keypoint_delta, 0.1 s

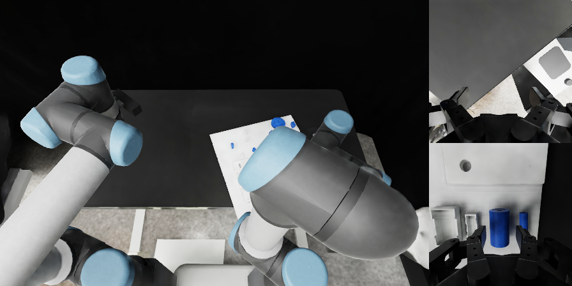R 349 883 456, 0 100 0, 96 0 28, 43. L -284 654 407, -2 100 -4, 75 -1 -66, 85. Camera 942, -1 84 54, 100 1 0

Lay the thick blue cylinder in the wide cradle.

R498518499504500502496500499 L500500500
